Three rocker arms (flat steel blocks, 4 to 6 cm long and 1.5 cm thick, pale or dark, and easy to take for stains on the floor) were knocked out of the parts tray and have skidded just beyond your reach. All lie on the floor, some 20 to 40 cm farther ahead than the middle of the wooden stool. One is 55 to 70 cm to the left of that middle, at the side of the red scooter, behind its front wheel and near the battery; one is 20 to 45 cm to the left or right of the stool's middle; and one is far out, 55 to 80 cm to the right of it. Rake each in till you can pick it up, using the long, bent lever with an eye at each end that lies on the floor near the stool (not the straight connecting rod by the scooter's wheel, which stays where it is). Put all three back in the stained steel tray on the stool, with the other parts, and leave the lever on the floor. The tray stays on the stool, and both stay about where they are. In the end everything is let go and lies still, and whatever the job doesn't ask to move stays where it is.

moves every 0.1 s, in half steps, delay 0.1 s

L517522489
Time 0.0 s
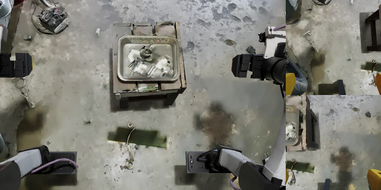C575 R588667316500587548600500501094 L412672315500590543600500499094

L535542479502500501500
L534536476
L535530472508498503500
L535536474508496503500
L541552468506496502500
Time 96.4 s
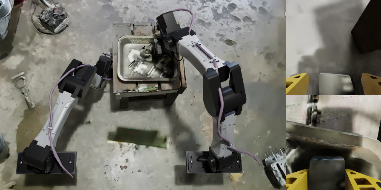C575 R532740361493595532598501518038 L470823372518578560596499473051

R504504499499502497506 L494542470492500504460
R508504501 L494542468492502504478
R506504500 L493544466492502504500
R506504500 L494544464492502504500
R508504501 L494544464492502504500
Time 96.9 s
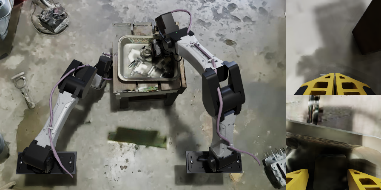C575 R531740361493595532598501519046 L470824372517578560596499473000

R508504501 L494544464492502504500
R504486506502502501500 L497522478495502502500
R502466511 L502500490497502501500
R502430511508502503500 L488476487
R498392516515502505500 L472456483498504499500
R499364515515502505500 L452428485
R500336517517502506500 L445404499505504498500
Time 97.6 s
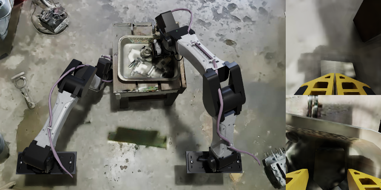C575 R532737359495596528598500519046 L467823367516580558596500473000

R497360525520504509500 L460416515508504496500
R513368511518504509500 L466410511508512496500
R534374489511506504500 L464406493503518499500
R546392468509504503513 L472398483498524499500
R552406461514504507513 L481392493501528498500
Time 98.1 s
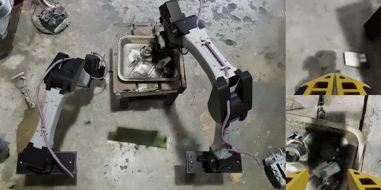C575 R533720357495596529598500519046 L458809366516580558596500473000

R556432446511502506506 L496398492503530499500
R555460437505500504511 L505402485500534500500
R552474434503500503511 L507406479498536499500
R552476432502500505505 L506402483501538498500
R553472434505500504510 L509398488505538498500
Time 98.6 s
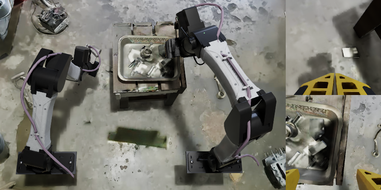C575 R545711345495595532599500515068 L455789364524582552591500459000

R553474436505498504510 L512398485504540499500
R551478435505498504505 L515400482503540499500
R533482457503498503500 L513428488503532497500
R535486462503498503510 L513426494508530496500
R542492455501498503510 L515424495505532498500
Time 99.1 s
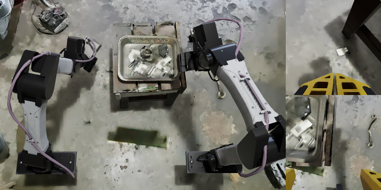C575 R555709333496594533599499513080 L456772362533582546582500442000

R556494446499498502505 L517404500507536498500
R541488457 L518406515514532497500
R545492463503496503506 L526396518517532493500
R552502463501496504506 L530398505512536496500
R562506463 L536394496510538497500
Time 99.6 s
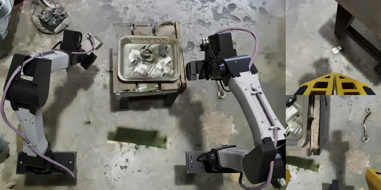C575 R565710326498595532599499511091 L458760360538584538571499430000

R546500472501494503500 L534404506513534494500
R542504483503492503500 L538402505513536494500
R544510490503492503500 L546402495510538495500
R551518493501492503500 L552394491510542495500
R536510494501490503500 L549406499515536493500
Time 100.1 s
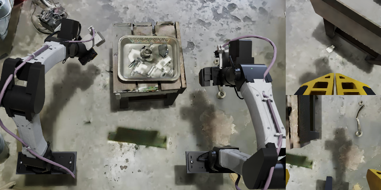C575 R578713322499595530600498508092 L462746358543586528558498419000

R514502497503490503500 L553404500515536493500
R499498497502490505500 L554408492510538495500
R495498496502494505500 L559404489510540495500
R497496497502496505500 L576412491508546495500
R497498497 L588428485503552497500
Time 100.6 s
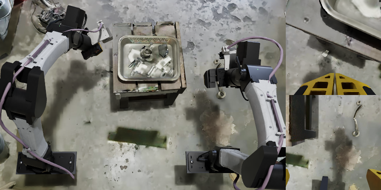C575 R581715322499595530599498511092 L470732355546587519541498409000

R497496497 L573456492504542495500
R497496497 L571478492501538496500
R497496497 L567488484496538501500
R497496497 L569478491498536499500
R497496497 L582482496503540499500
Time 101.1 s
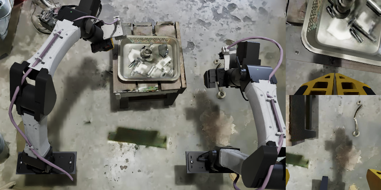C575 R581715321498595530599498511092 L483720354547588507519498402000

R498494499 L581496499503538499500
R498494499 L572514501502534501500
R497494501 L549534501500524500500
R500494500 L528544504498516499500
R500494500 L515544505498510499500
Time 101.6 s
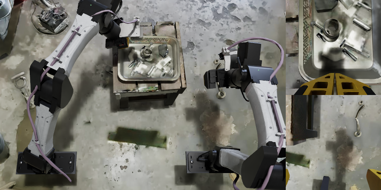C575 R581715321496595531599500512092 L496717354546589500501500400000

R500496500 L512542507498508499500
R500496500 L512538507500508500500
R500496500 L513536505498506499500
R500494500 L513536505498506499500
R500494500 L515534505499506497500
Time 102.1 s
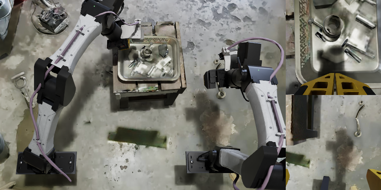C575 R581715321496595531599500512092 L496723355545589499499499400000

R500496500 L515534505501506498500
L515528501501506498500
L512526496498506499500
L509526493496506501500
L506526494494506500500
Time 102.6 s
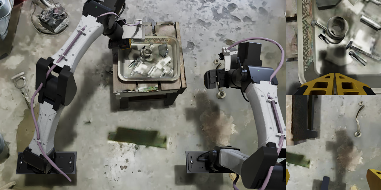C575 R581714321496595531599500512092 L498724356545589501498502400000

L506526494494506498500
L506526494496506499500
L506522494496506499500
L506522494496506499500
L506522494496506499500
L506522494496506499500
L506522494496504499500
L506522494494504498500
L505522493494504498500
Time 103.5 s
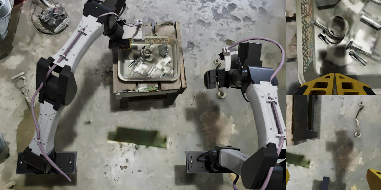C575 R581714321496595531599500512092 L498725356545589500498502400000

L505522491494504498500
L505522491494504498500
L505522491494504498500
L473494499498490495514
L440468506501476492508
L416450502502466490512
L403422514509458486507
L417424511507462486505
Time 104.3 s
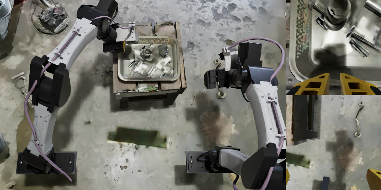C575 R581714321496595531599500512092 L489728356545589504507500400013

L424456504502460488510
L423484502500458489510
L440490495497466490505
L438496501497460490509
L438502507502456488509
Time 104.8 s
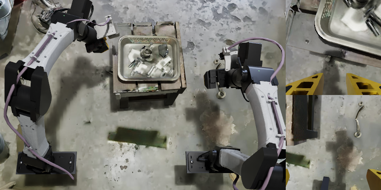C575 R581714321496595531599500512092 L474725358547586517530502405027

L434522506502450490512
L433536508499448491509
L453524502498458493500
L465532498496462494508
L470538502496464494507
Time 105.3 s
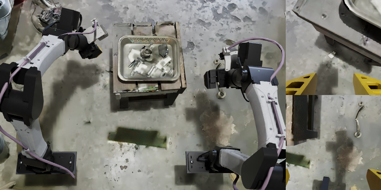C575 R581714321496595531599500512092 L465736360545584531554502416044

L468552501493464495500
L470546500492468497500
L475564497492468497507
L480584497492468497507
L480606491490466498500
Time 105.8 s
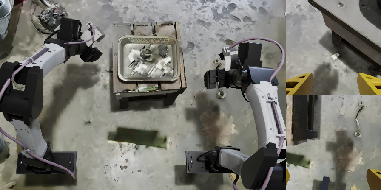C575 R581714321496595531599500512092 L462743362542581541567502426053

L481592487487470500500
L481588489490470498506
L486584497494470498506
L489596494494468498500
L490584486489474500500
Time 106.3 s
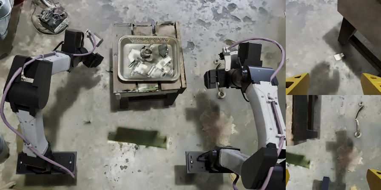C575 R581714321496595531599500512092 L459760363536580548579501439060

L490584488490472498506
L490580503497470497506
L490584505499468497500
L492594504496466499505
L498592512499466497505
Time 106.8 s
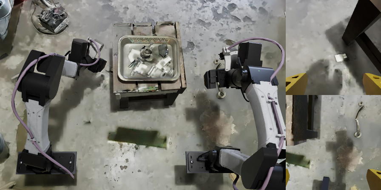C575 R581714321496595531599500512092 L459776364530579553587499451066

L499574521501470498500
L502568524503470499500
L505566527505470498500
L505562523503474497500
L513570517501478498505
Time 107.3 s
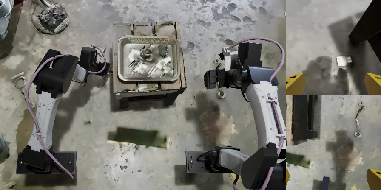C575 R581714321496595531599500512092 L461793366523579557594499465069

L522570523501482498505
L522552523503486499500
L526552518500490500500
L527558518500492500500
L521548514499492502500
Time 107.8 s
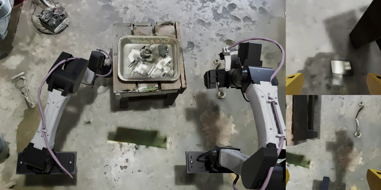C575 R581714321496595531599500512092 L466806369520579558595498470074

L515556501497494501500
L512560502497494501500
L507546505499494502500
L503544499499494502500
L501540498499494502500
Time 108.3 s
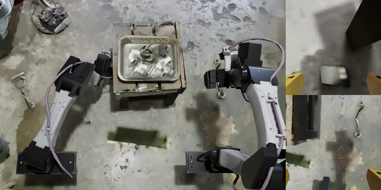C575 R581714321496595531599500512092 L470816369519579558595498470074

L499530502
L497530497
L496528499
L496528499
L495528496
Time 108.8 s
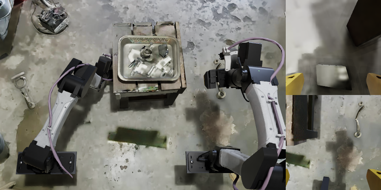C575 R581714321496595531599500512092 L470822369519580557596498471074

L496524499
L497520501502496501500
L497518501
L497516501
L497512501
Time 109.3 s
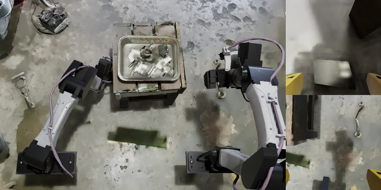C575 R581714321496595531599500512092 L470826367518580557596499471074

L499508504
L500504506
L500502506
L499504504
L499504504
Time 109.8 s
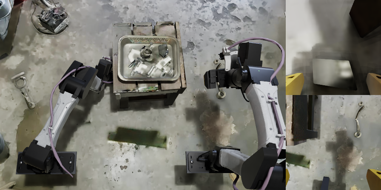C575 R581714321496595531599500512092 L470827367518580557596499471074

L499504504
L499504504
L499504504
L499504504
L497502501
L497502501
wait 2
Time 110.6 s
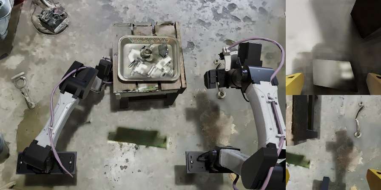C575 R581714321496595531599500512092 L470827367517580557596499472074

hold
L500504506499500502488
L498508510497500503488
L498508506497500503460
L496508499497500501460
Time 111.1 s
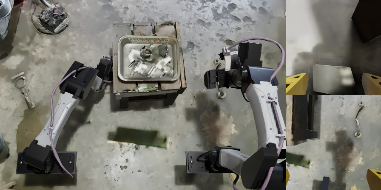C575 R581714321496595531599500512092 L470827369517580558596499472054

L494508494495500502460
L495508492495500502460
L494508494495500502460
L499486504499500502490
L504462518502500501490
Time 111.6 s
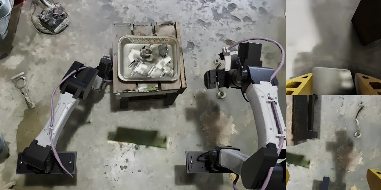C575 R581714321496595531599500512092 L470827370517580558596499472046

L490442511503502499490
L474422508
L458398510505504498490
L449374524510504495490
L445356529510510495490
L449352522508516496490
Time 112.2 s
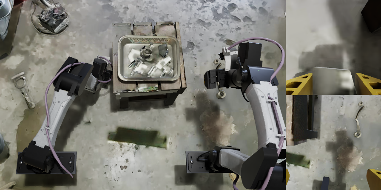C575 R581714321496595531599500512092 L462819365515582556597500474046

L469348510505526498490
L484346498503536499490
L498340493503544499490
L506336494505550498490
L513330492506554496490
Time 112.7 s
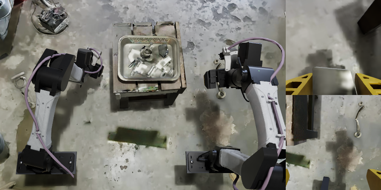C575 R581714321496595531599500512092 L454795363521584550592500462046

L519328490508556496490
L524324498512558496490
L530320506517560495490
L540320500517562495490
L536358513519548494490
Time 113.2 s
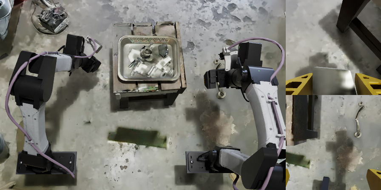C575 R581714321496595531599500512092 L457768359534586537577497436046

L543352509520550492490
L551350493514552497490
L563334484514558497490
L556356505522546491490
L564358504523548489490
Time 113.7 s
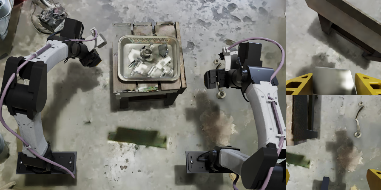C575 R581714321496595531599500512092 L463747357542588525556496417046

L565366485513550492490
L582382479508556496490
L597396486508558495490
L573430492509544493490
L572452488504542495490
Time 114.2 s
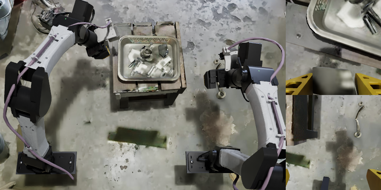C575 R581714321496595531599500512092 L477727355546588513530499405046

L578452479498544499490
L591452488503548499490
L593462495508546496490
L573480497508538496490
L542506500503524497490
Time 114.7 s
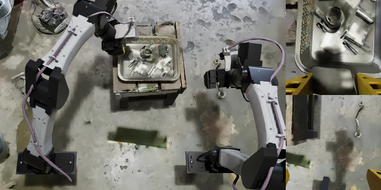C575 R581714321496595531599500512092 L493720353545589500505498400046

L520516503503514497490
L508518501501510496490
L508514503501508496490
L507516498499506497490
L508518496499506497490
